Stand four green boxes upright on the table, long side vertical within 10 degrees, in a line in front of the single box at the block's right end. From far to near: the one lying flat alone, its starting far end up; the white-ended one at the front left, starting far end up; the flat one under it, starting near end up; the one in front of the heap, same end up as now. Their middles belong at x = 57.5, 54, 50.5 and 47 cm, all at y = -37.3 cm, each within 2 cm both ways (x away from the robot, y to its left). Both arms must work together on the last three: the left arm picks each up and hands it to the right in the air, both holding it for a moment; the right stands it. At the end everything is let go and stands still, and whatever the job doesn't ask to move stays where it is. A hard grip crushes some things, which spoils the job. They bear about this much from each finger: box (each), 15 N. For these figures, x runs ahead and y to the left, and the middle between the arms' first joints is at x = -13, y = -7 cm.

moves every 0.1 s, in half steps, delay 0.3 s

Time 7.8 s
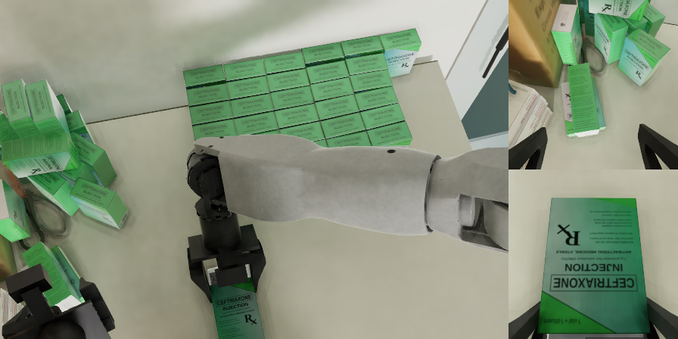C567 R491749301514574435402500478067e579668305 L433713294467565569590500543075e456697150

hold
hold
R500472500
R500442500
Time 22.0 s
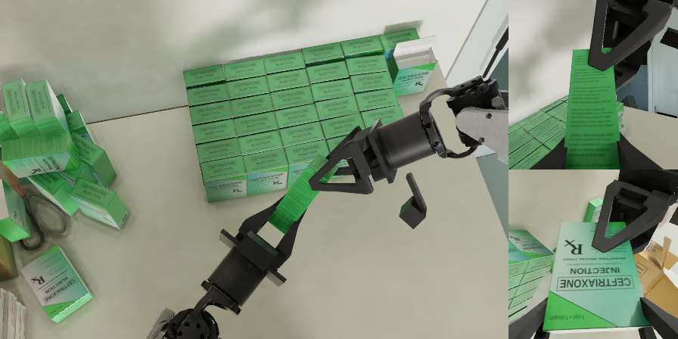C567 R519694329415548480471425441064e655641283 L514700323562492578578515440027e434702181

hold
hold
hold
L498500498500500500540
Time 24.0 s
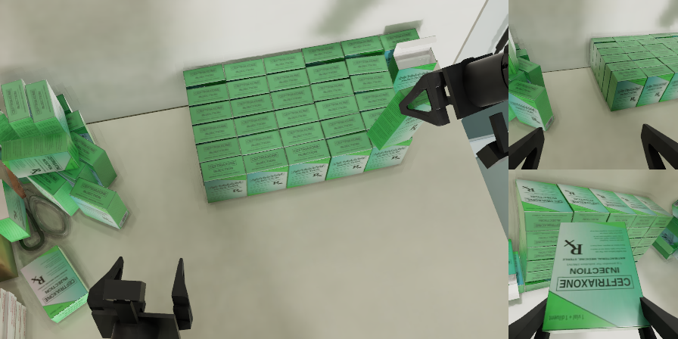C567 R555693356445581519423459452064e665628275 L464710305507529595600495494080e435689148

R524562562511522476500 L414540491467452491500
R493590535505512487500 L426552501469456492500
R480604518502506490500 L434564505471456492500
R473606511501502496500 L458554508479468492500
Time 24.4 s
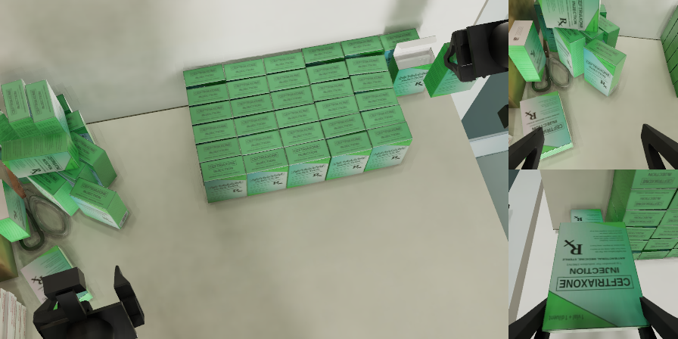C567 R575694377481588543404492474064e663628279 L441717300475555580594495533080e451695149

R471604510501504496500 L476540509487478493500
R478582510 L490518508495490497500
R478564506 L493504503
R489534504
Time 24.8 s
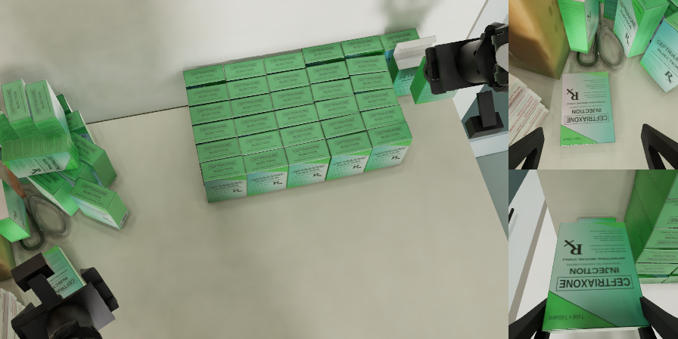C567 R573710382488588546402498479064e656635285 L429727299459568560583500556080e466702160

R493512503
hold
R499494504
R499494504
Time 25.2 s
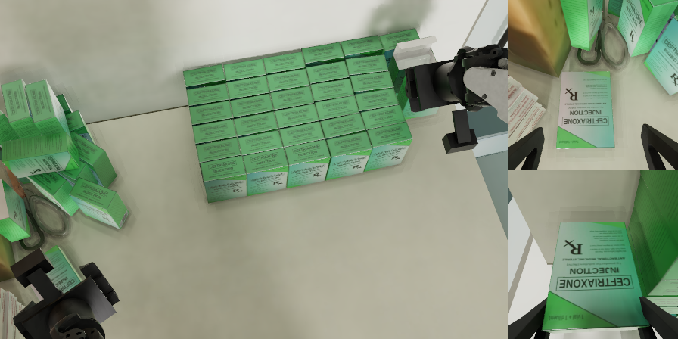C567 R569725382490589545402499480064e651642288 L428730300458570557580499560080e469704163

R500496502
hold
hold
hold
R500506508 L493520505
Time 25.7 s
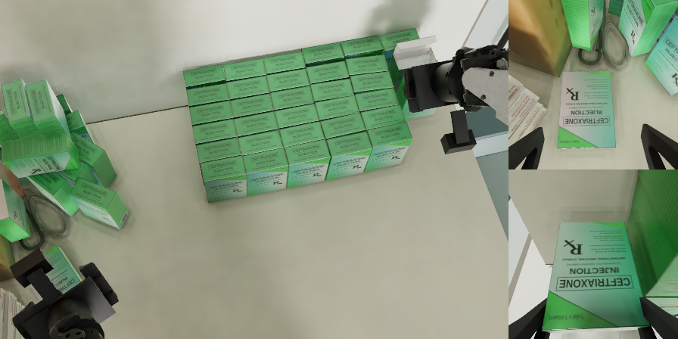C567 R569725382490589545402499480064e650642288 L428730300458570557580500560080e469704163

R499514514 L484542509
R500522518502500498500 L479558512500502502500
R498526518 L477556512
R490524508 L485548511
R491522502500498500500 L492544509
R496520499 L495534515
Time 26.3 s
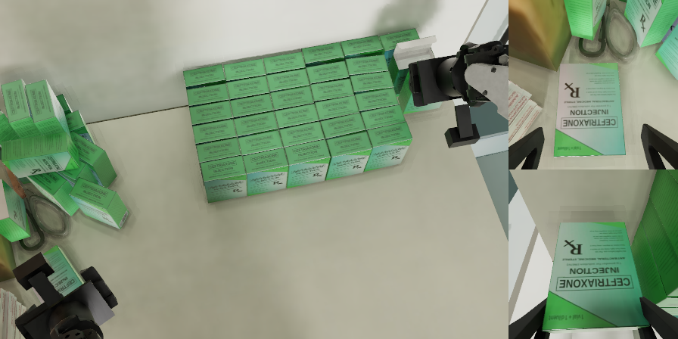C567 R571727386491588547402500481064e650643288 L426738301458571556580500559080e467704163

R496520499 L488524520500500498500
R498520498 L482508529498500498495
R496520497 L479496532498500498495
R497516495 L485492523500500498495
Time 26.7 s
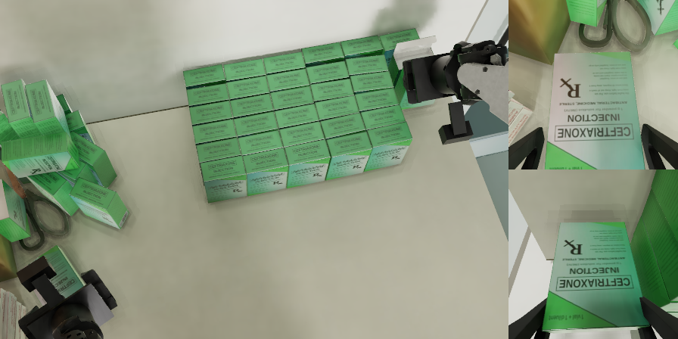C567 R570728388490587548402500480064e648644290 L424747302459572556581500559080e465704165

R497510493 L494494511e486502509
R497506495
R499506496
R499506496
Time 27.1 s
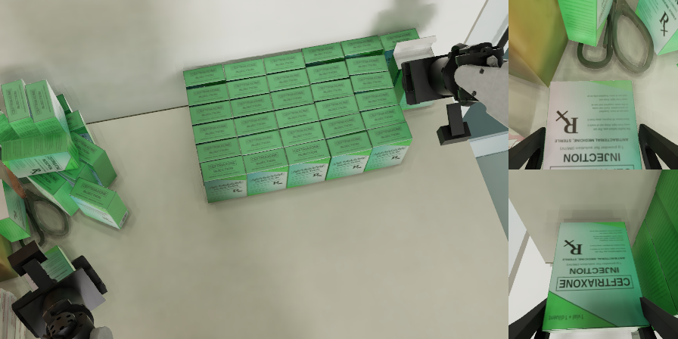C567 R570730389490587548402500480064e647645290 L420746307459572556580500560075e463706170

R497506495
R499506496
R499504496
hold
hold
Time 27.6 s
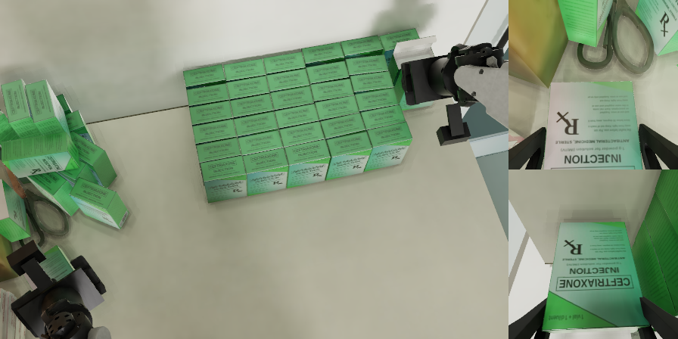C567 R569730388490587548402500480064e647645290 L420746307459572556580499559075e462705170

hold
R498506500
R495512497
R493512496
R495510495
R498506498500500502514 L502500500500500500495
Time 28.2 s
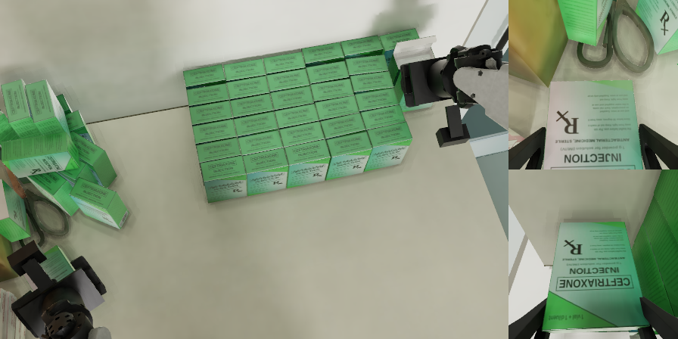C567 R569731388490587548402500480064e647645290 L420746307459572556581499559075e462705170

R498506498500498502512 L502500500500500500495
R501506496498500500508 L500500500500500500495e490498500
R502504498 L498500500500500500495e490498500
L498500502500500502495
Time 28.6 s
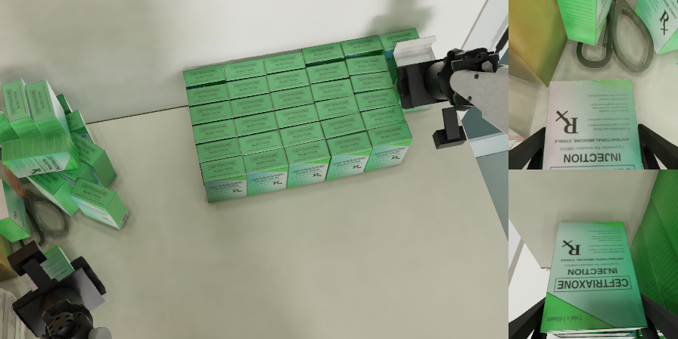C567 R568732388490587548402500480071e646646290 L421746307459572556581499559071e462705170

L500500500500500502495
L502500502500500500495
L502500502500500500495
L502500500500500500495
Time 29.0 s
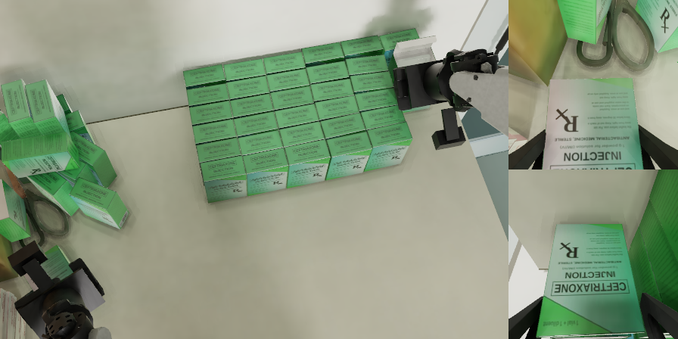C567 R568733388489587548402499479075e646646290 L421746307459572556581500559066e461705170

L500500500500500500495
L500500500500500500495
L500500500500500500508
hold
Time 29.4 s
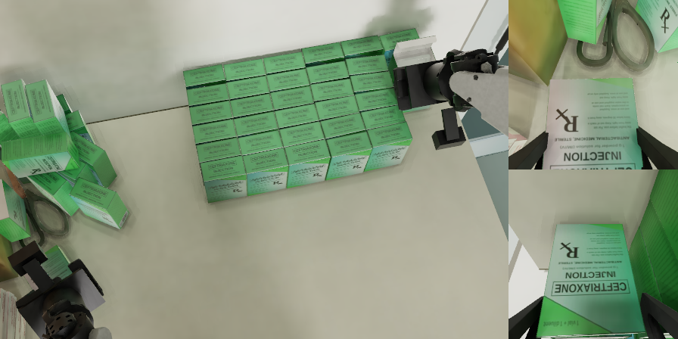C567 R568733388489587548402499479075e646646290 L421746307459572556581500559063e461705170

hold
hold
R502488500 L509478496
R502476500 L518454491
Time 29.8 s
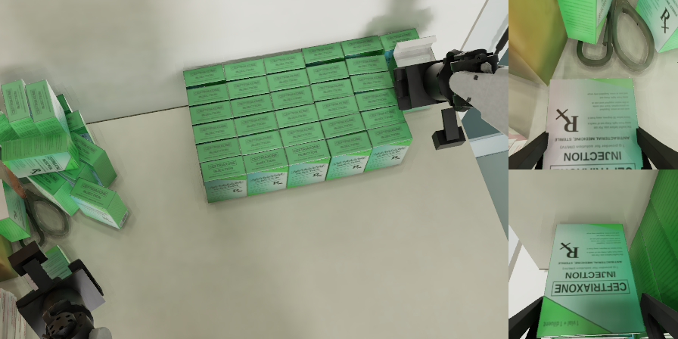C567 R568733388489587548402500479075e646646290 L421746307459572556581500559062e461705170

R504468499 L531426488
R502464498 L537416487503502496500
R510442490502500502509 L552418494509506487500
R514420482502500500509 L561422502512508482500
R501408464505500513505 L574436517518514471500
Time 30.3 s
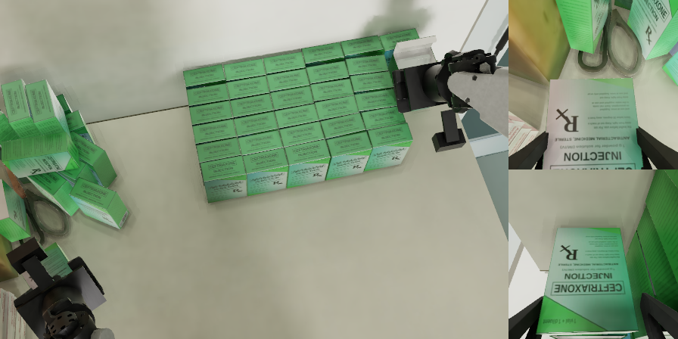C567 R568732386491588547402501479075e647645290 L423737306458572556581501559062e463705169

R489408453507502524500 L587448534526520462500
R469440432510504543500 L588456538529522459500
R454470425513504556500 L585462536527520459500e465496493
R445494411512502562500 L586460538529520457500e456496495
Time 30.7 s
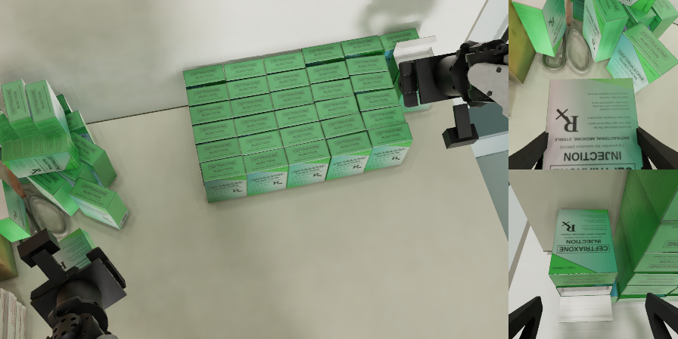C567 R567720382488587548402498479083e652640287 L435724307471572564584486553062e468705167

R446506405508504559500 L584458540528522461500
R444496413510504559500e526520444 L574460540528520461500
R442492415510504559500e516528450 L583462542529520459500e480504516
R433488411513504568500e509536455 L589458543529522457500e481506523
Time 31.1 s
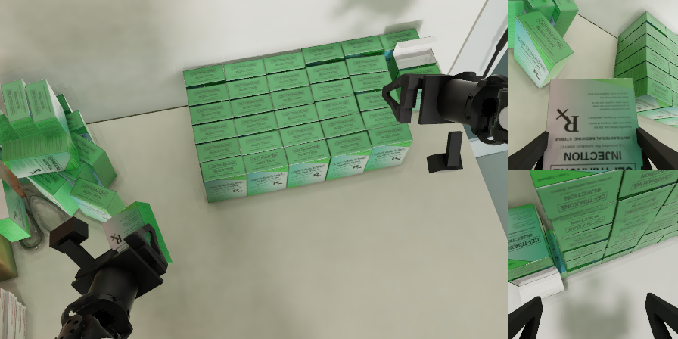C567 R555708368454568557411459478083e662637275 L458716316509559580579447530062e464704166

R427490399513504574500e503546458 L587458542529522459500
R424494393513504574500e492560462 L572458545528520461500
R426494395513504574500e478576467 L581458545529520459500
R417490395513504576500e463594470 L587456544529522457500
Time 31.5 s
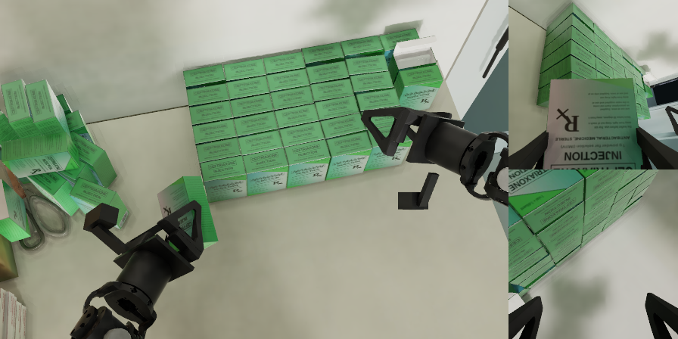C567 R544705355434541562433431474083e665642268 L476709323536535586562422506062e462705169

R415490397513504576500e450608467 L586454546530520455500
R422494404510504569500e440614463 L579458545527518459500
R428498412510504563500e432616455 L573458543524518462500
R445500431506502548500e441592459 L552468533518514473500
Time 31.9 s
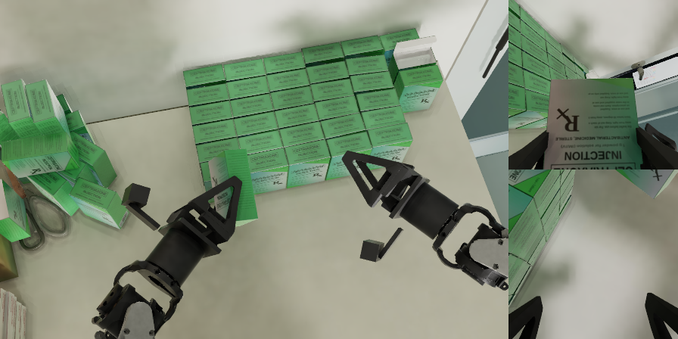C567 R531701338424502565470411467083e661654262 L493701331556504583536409481062e464707177

R461502451503502533500 L533474527514508480500
R480504478501502515500 L511482515508502489500
R495500495 L502490509
R507496507 L500494502
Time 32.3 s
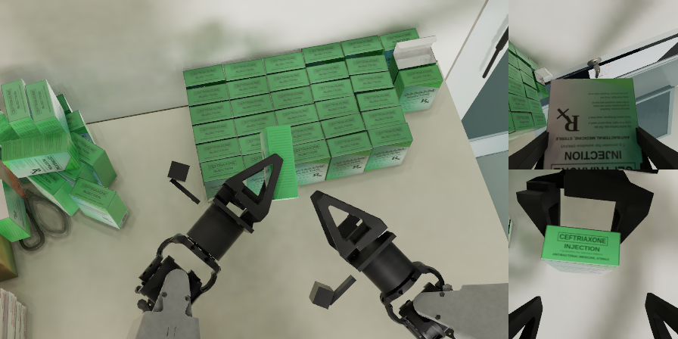C567 R520699325430471565503408461083e652671256 L507697337563481575513407466062e468709187

R505496505 L498492502
R505496505 L500494502
R505496505 L498492502
R503496505 L498494500
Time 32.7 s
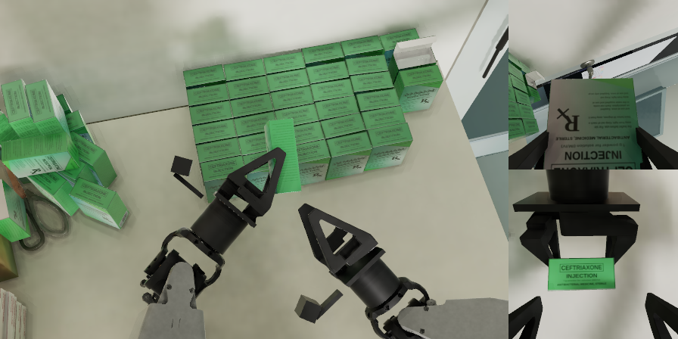C567 R517700320432466565509408462083e648676253 L508695339563476574508408463062e469709190

L500496500
hold
hold
hold
R495502515498500502505
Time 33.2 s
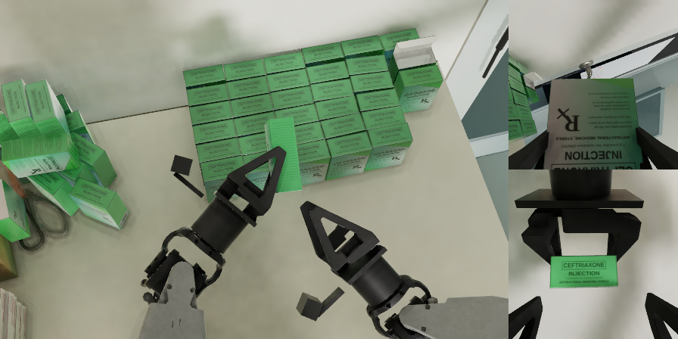C567 R517700321432466565509408461083e648676254 L508694339563476574508408463062e469709190

R489504533497500504505
R480498539
R471490533
R465486523e474522505
R467484522e475522501
R480492510
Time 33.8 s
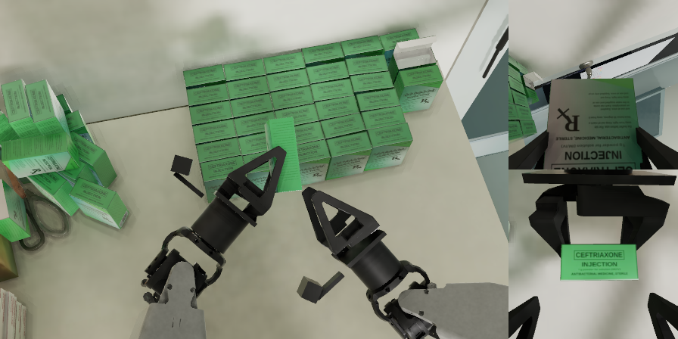C567 R517701328433467567508408462087e647676255 L508694339563476574508408463063e469709190

R488502498
R495508493
R497506495
R497506495
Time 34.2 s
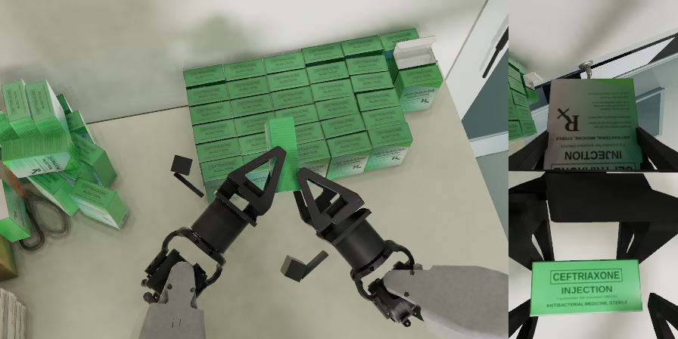C567 R513696333434464566510409461087e643679257 L508694339563475574508408462063e469709190

R497506493
R497504495
R497502495
hold
hold
